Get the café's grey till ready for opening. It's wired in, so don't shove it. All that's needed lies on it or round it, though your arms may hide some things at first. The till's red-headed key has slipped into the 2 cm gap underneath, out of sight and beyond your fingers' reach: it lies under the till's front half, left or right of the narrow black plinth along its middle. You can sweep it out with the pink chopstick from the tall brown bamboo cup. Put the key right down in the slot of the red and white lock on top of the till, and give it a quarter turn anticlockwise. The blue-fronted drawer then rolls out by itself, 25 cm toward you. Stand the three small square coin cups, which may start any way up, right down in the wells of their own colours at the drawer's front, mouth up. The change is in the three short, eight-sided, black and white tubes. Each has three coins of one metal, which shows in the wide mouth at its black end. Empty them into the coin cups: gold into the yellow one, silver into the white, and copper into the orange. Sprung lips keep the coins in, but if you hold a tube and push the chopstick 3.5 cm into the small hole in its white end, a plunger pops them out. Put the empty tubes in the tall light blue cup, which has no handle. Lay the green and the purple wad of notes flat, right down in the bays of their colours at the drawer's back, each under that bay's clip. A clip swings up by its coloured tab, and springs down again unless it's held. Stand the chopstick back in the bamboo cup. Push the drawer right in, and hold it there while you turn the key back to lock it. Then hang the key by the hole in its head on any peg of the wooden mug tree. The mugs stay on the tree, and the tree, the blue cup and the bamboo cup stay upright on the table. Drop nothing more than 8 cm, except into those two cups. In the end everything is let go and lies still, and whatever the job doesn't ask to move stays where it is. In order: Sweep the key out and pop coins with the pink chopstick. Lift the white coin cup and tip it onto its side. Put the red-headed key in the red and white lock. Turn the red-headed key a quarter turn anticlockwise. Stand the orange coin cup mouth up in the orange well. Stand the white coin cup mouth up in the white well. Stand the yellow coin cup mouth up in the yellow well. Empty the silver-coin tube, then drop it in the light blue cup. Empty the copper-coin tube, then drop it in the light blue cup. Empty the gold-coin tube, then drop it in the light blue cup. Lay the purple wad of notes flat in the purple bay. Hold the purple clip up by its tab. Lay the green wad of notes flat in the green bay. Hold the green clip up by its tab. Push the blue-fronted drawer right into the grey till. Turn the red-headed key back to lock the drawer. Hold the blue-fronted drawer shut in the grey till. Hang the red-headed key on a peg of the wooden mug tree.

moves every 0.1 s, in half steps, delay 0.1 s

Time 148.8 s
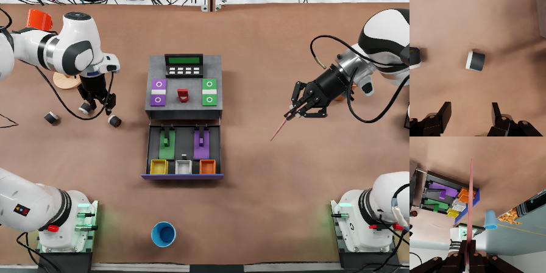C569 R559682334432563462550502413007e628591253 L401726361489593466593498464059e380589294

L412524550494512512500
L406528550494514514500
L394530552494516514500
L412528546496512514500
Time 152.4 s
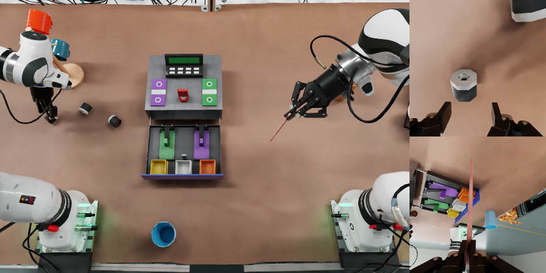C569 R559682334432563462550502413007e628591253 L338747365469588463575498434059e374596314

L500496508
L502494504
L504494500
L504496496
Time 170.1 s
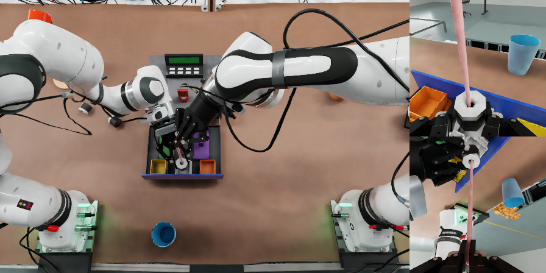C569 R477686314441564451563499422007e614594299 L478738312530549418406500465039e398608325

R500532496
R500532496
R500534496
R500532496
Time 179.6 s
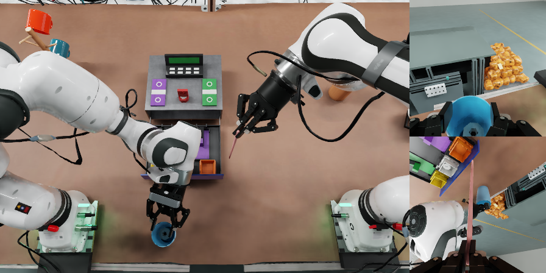C569 R519665313441564451564501423007e628590254 L464727256473550418405498530055e404600310

L532458588510468502500
L526468562506474502500
L520474560502476502500
L514478566502474502500
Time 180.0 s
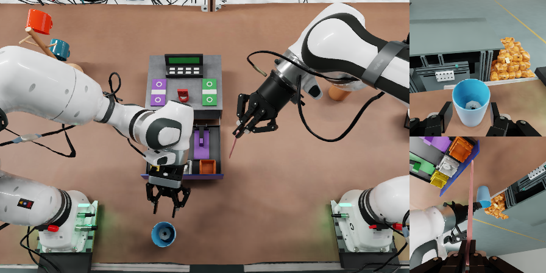C569 R519665313441564451564501423007e628590254 L466723269482556419402495518055e398596305

L514478578502470502500
L512478564500476500500
L506478566500476500500
L502480568500476500500
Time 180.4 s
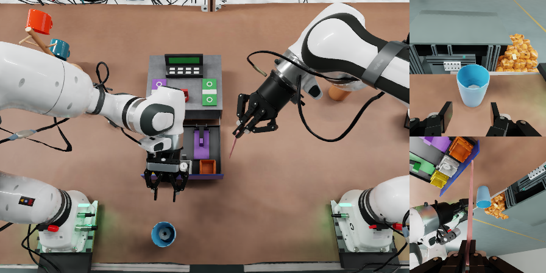C569 R519665313441564451564501423007e628590254 L466723280490560420400493507055e395594303

L500480580502472500500
L502480562500478500500
L496482564500478500500
L492484568502478500500
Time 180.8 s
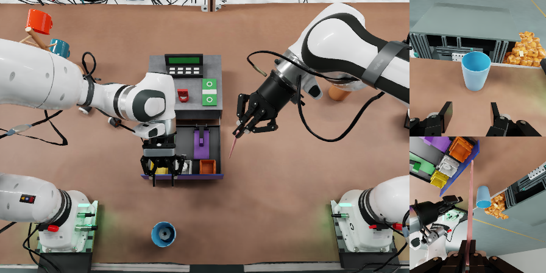C569 R519665313441564451564501423007e628590254 L464722292498563422400492496055e393593302

L486486578502476500500
L488488564502480500500
L484490566502480500500
L478494568502480500500
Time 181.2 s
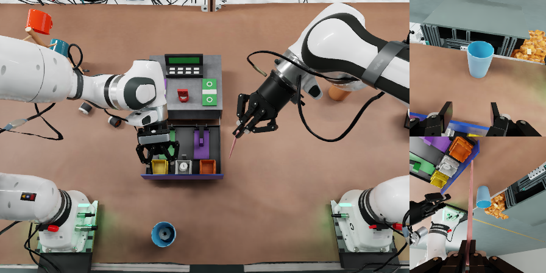C569 R519665313441564451564501423007e628590254 L462722303506565424401491485055e390592301

L472496578504480500500
L476496564504484500500
L472500568504484500500
L466504572506484502500
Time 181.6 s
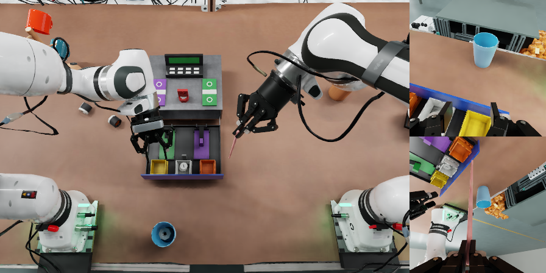C569 R519665313441564451564501423007e628590254 L458722313513567427404491475055e388592301

L460508582508482502500
L468508568506486502500
L466508568506486502500
L462510572506484502500
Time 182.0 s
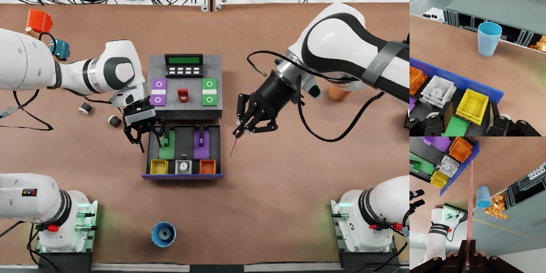C569 R519665313441564451564501423007e628590254 L452723323519569430406491466055e386592301

L456512580508482502500
L464510566506486500500
L462512568506484500500
L458514570506484500500
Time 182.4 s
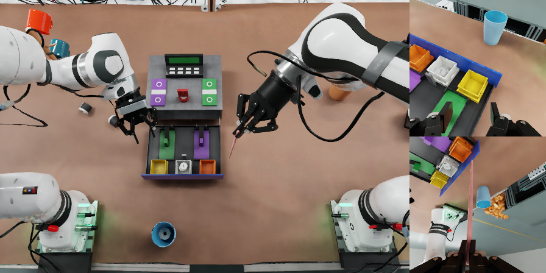C569 R519665313441564451564501423007e628590254 L446725333524572435410491457055e384592302

L450518578508482502500
L458516562506486502500
L456520560506486500500
L452524562506484500500
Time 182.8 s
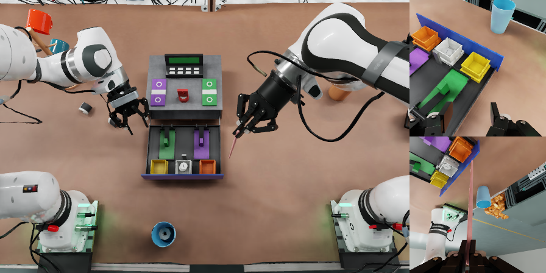C569 R519665313441564451564501423007e628590254 L439727342529575441415492448055e382592303

L444530568506482500500
L452528552504486500500
L448534548504486500500
L444542548504486500500
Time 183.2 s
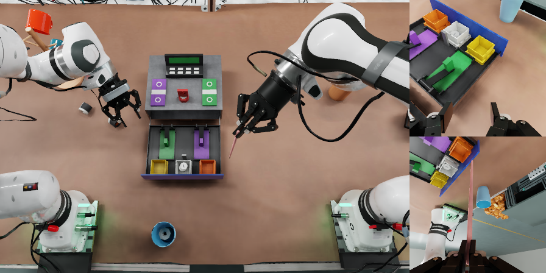C569 R519665313441564451564501423007e628590254 L431728351533578448421493439055e380592304

L436548552506482500500
L448544540504486500500
L442550536504486498500
L438556534504484498500
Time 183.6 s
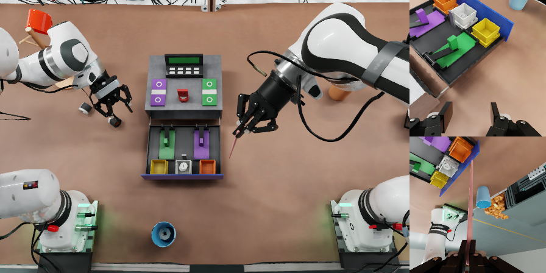C569 R519665313441564451564501423007e628590254 L423732358537581455428495431055e377592305

L434562534506482498500
L446554526504486498500
L454552518502486496500
L462548514502488496500
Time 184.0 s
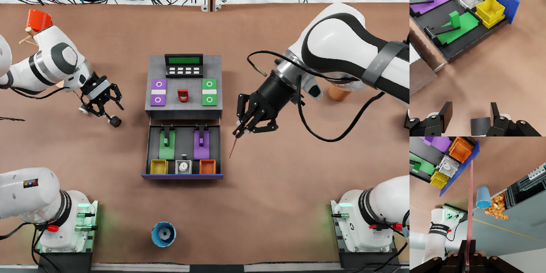C569 R519665313441564451564501423007e628590254 L413737363539584462434496425055e375593306

L468546512502488496500
L474544510502490494500
L480540508502490494500
L486536508500492492500
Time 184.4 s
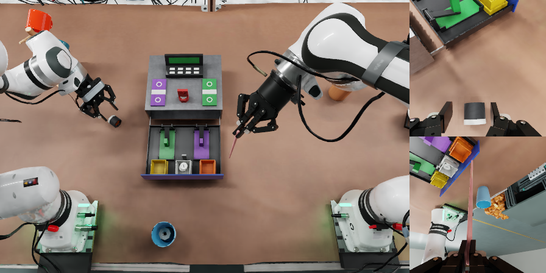C569 R519665313441564451564501423007e628590254 L406741364539586466439497421055e373593307

L490532506500492492500
L492532508500492492500
L492532508500492492500
L492532506500492492500
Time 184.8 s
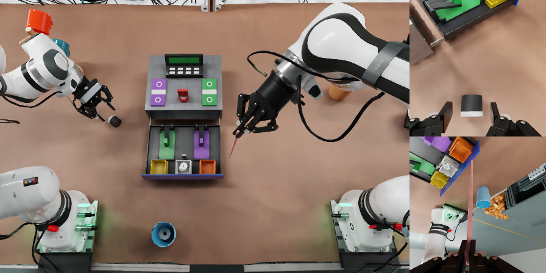C569 R519665313441564451564501423007e628590254 L403743365540586469441498419055e373593308

L496530506500494492500
L502528504500496492500
L506524504500498492500
L508522504498498492500
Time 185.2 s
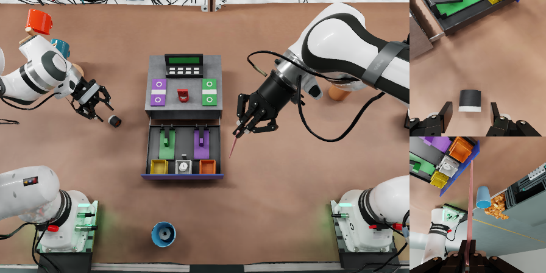C569 R519665313441564451564501423007e628590254 L402744365541586470443498418055e372593308

L508522502498498492500
L508522502498498492500
L506520504498498494500
L504516504
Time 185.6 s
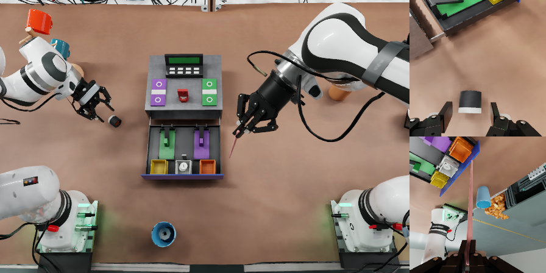C569 R519665313441564451564501423007e628590254 L402745365542586470444499417055e371594309

L504508508
L506500508
L506496508
L504494504
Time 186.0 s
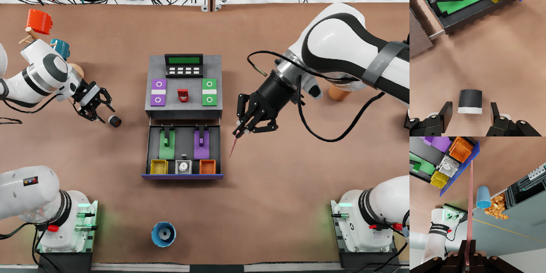C569 R519665313441564451564501423007e628590254 L402747366544585470444500417055e371595312

L504496498
L502496496
L500496496
L500496496
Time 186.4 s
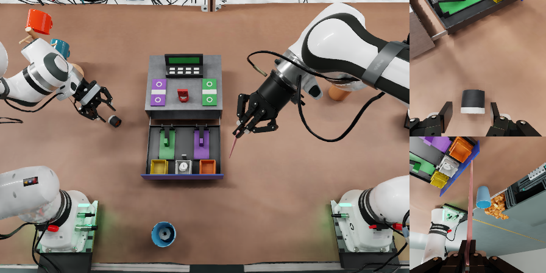C569 R519665313441564451564501423007e628590254 L403747366544585470444500417055e371595312

L498496496
L498496496
L498496496
L500496496
L500496496
L500496496
L500496496
L500496498
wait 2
L502512496
L506526494
L506526494
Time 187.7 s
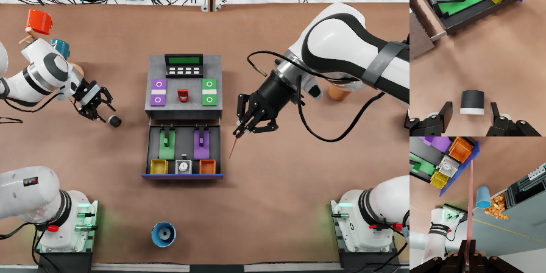C569 R519665313441564451564501423007e628590254 L403747366544585470444500417055e371595312

L506536496502502500500
L506542500
L506546502
L508546504
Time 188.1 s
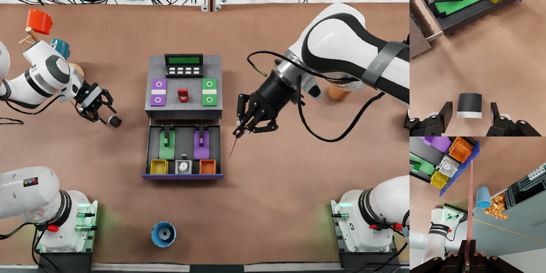C569 R519665313441564451564501423007e628590254 L403749364543585470444499417055e371596313

L508546504
L508546504
L508544504
L508544504e476526542
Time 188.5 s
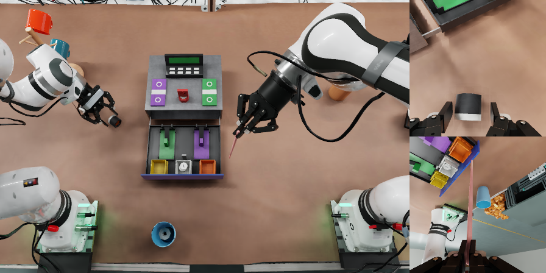C569 R519665313441564451564501423007e628590254 L404752363543585469444498417055e371597315

L508538506e476524536
L506532506
L502526506
L500524508
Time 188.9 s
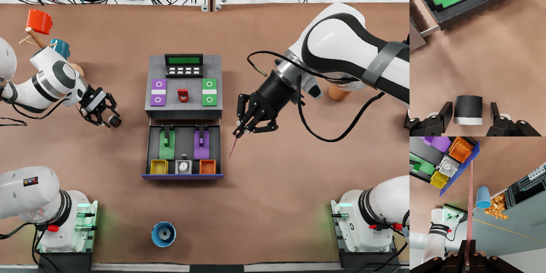C569 R519665313441564451564501423007e628590254 L405754363543585470444499417055e370598317

L500522508
L500520506
L498516504
L498508506
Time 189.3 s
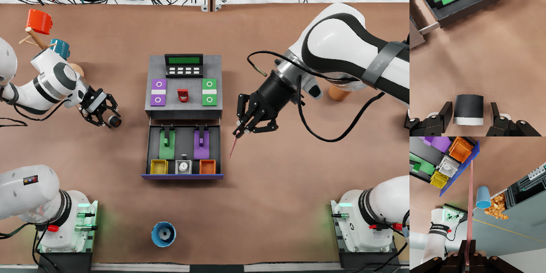C569 R519665313441564451564501423007e628590254 L405756363544585470444500417055e368599319

L498502506
L498498504
hold
hold
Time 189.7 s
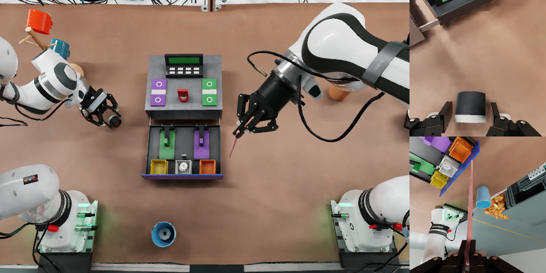C569 R519665313441564451564501423007e628590254 L405757364544585470443501418055e367600320

L500498496
L500498496
L500498496
L500498496
L500498496
L500498496
L500498496
L500498496
L500498496
L500498496
L500498496
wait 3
L500496500500500502460
L500496500500500502460
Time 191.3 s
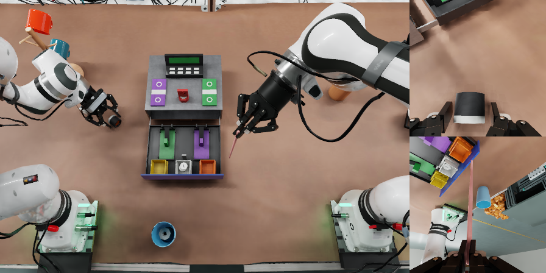C569 R519665313441564451564501423007e628590254 L405757364544585470443500418055e367600320

L500496500500500500460
L500496502500500500461
L500496502500500500461
L500496502500500500461
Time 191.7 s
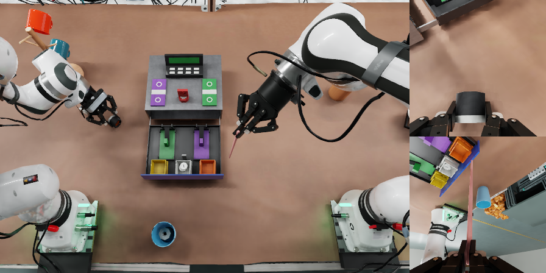C569 R519665313441564451564501423007e628590254 L405757364544585470443500418040e367600320

hold
hold
hold
hold
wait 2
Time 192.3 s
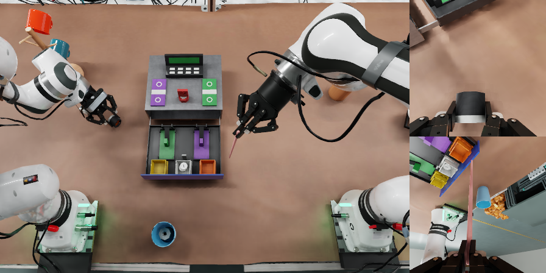C569 R519665313441564451564501423007e628590254 L405757364544585470443500418040e368600319

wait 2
L502472496500498502490
L504442492498496504490
L506426492498496504490
L518414490492486512490
L532412488488478520490
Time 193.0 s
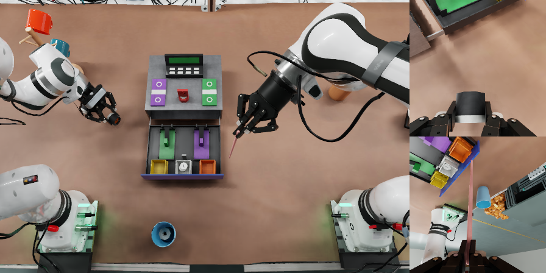C569 R519665313441564451564501423007e628590254 L406750364544584469445497416040e370597315

L532434488488480518490
L540438488486478520490
L542440486482474522490
L530456490486480518490
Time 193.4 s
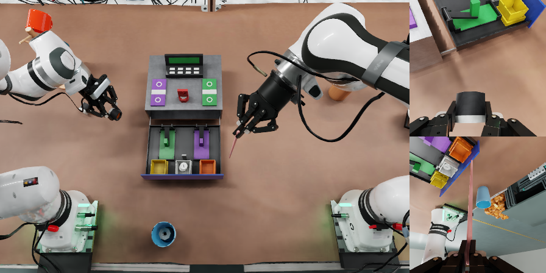C569 R519665313441564451564501423007e628590254 L412738363539586467456485411040e375592305

L540450494486478520490
L548444496484474522490
L540456500488478516490
L548454498486478518490
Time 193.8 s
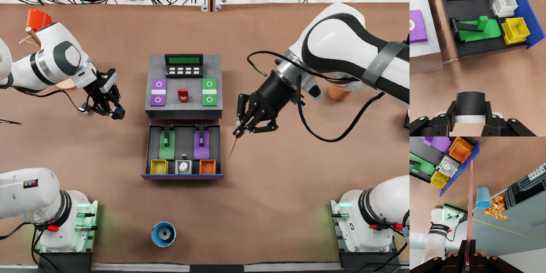C569 R519665313441564451564501423007e628590254 L418731361534586463471473408040e378590299

L554452494484474520490
L544462498486480514490
L554460496486478516490
L560456494482474520490
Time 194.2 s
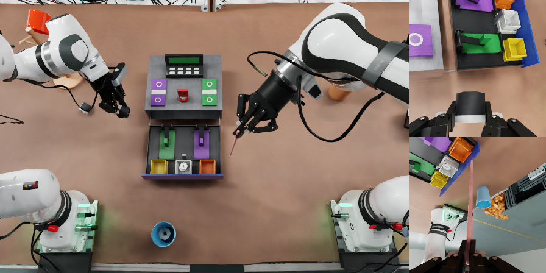C569 R519665313441564451564501423007e628590254 L425724358531586460486462408040e381589295

L548468496486480516490
L558464494486478516490
L564464490484474518490
L550472494488480514490
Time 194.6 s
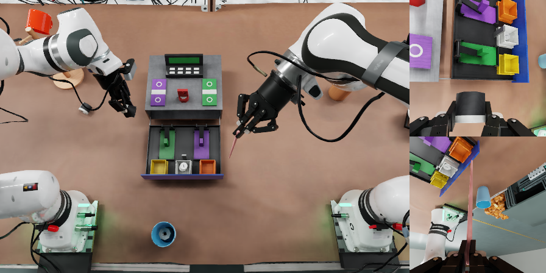C569 R519665313441564451564501423007e628590254 L433718356527585456502453412040e382589294

L560470490486478516490
L568468486482474518490
L554476492486480514490
L566478490484478514490
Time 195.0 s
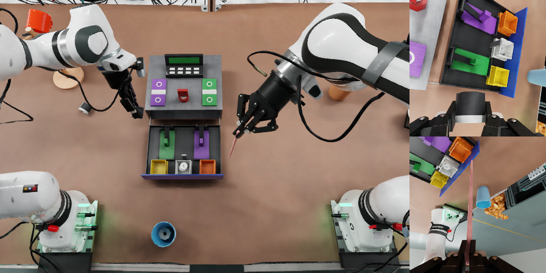C569 R519665313441564451564501423007e628590254 L441714352524584452519447417040e384589293

L574480486480472516490
L588480480476468520490
L600482476474466520490
L608488474472464518490
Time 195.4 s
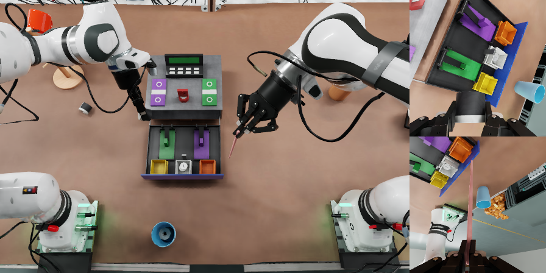C569 R519665313441564451564501423007e628590254 L449709347521583449539445426040e385589293

L610492474470462518490
L610498472468462516490
L612498472466460514490
L614502468466460514490
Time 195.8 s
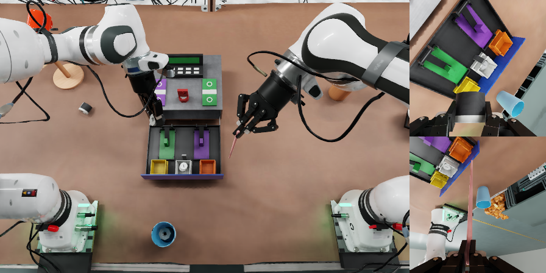C569 R519665313441564451564501423007e628590254 L460707341518581444560446441040e387590297

L616504468466458514490
L614506464464458514490
L612508464466458514490
L608514466466458514490
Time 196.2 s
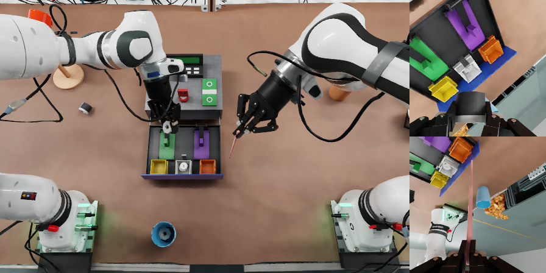C569 R519665313441564451564501423007e628590254 L472708334518576438578450462040e389593303

L606520468466456514490
L604526468468456514490
L602530468468456514490
L598534468468454514490
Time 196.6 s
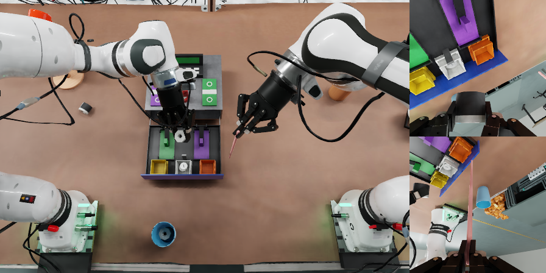C569 R519665313441564451564501423007e628590254 L482710327521570432590458484040e392596309

L594538468468454514490
L586542470468454516490
L578548470468454518490
R470494500 L568550474470456516490
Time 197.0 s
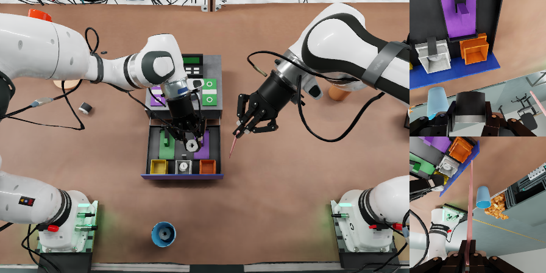C569 R519665313441564451564501423007e628590254 L491715320526564428595470508040e395599314

R440488500500500498493 L558552476472458514490
R422484502 L550548482476464510490
R400478502500500498493 L542548486478464512490
R390476506 L540550486478464512490
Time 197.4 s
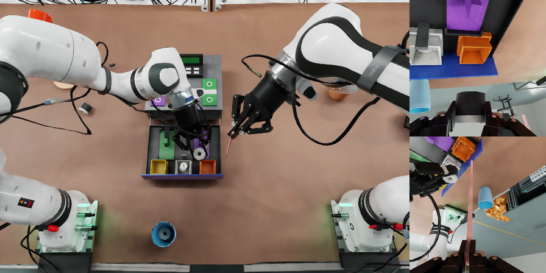C569 R514665312442566453564502423007e627590255 L496721315531559426595483526040e397602318

R394478510496500498493 L538548488480466512490
R422508514494498500493 L536560488480468510490
R450538516492498500493 L536570492480468510490
R472560516492498500493 L532574500484474506490
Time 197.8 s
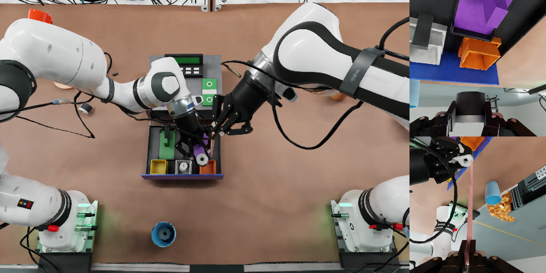C569 R503663312441567455563503422007e625590260 L498727312536557426592494539040e399605321

R482564514494496500493 L530572508490480502490
R486560510 L528562514492486498490
R488542508 L530544516494488494490
R488536506 L532528516496490494490
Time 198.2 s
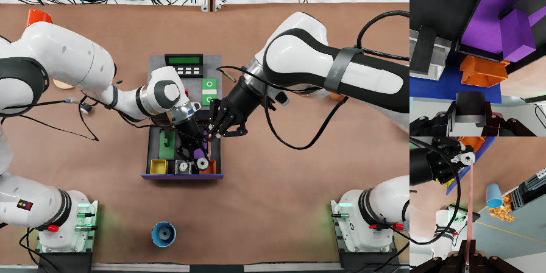C569 R501671313442566453562500422007e623589266 L497735311537555426590500545040e401609325

R486530504 L532518514498490492490
R488530504 L530514512498492492490
R488530502 L530514512498492492490
R488530502 L528514512498492492490
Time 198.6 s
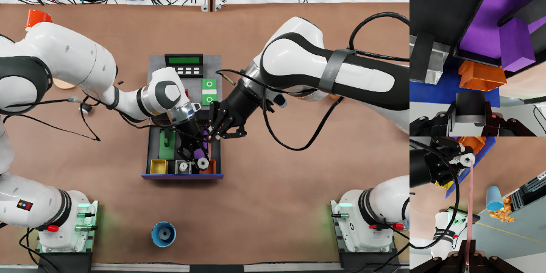C569 R501675313442567453562499422007e623589268 L498737311538555426589500545040e402610327

R486530502 L526514508498492492490
R486530502 L518512504498496494490
R484524502 L510506502
R484518502 L506500500
